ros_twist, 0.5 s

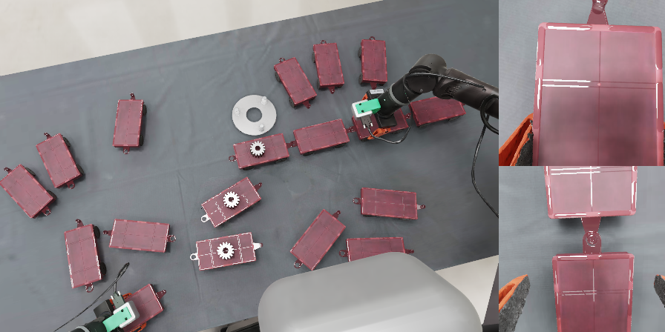R 501 -342 86, 1 25 -97, 100 -5 0, 91. L 176 398 30, 15 -48 -87, -95 -30 0, 75. Camera 214 82 923, 28 -8 -96, -26 -97 0

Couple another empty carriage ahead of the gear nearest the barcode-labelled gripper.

right_twist: {linear: {x: 0.006, y: 0.284, z: 0.002}, angular: {x: 0.23, y: 0.00, z: -0.01}}
right_gripper: {position: 0.090}
left_twist: {linear: {x: 0.004, y: 0.002, z: 0.003}, angular: {x: 0.00, y: -0.01, z: 0.01}}
left_gripper: {position: 0.061}
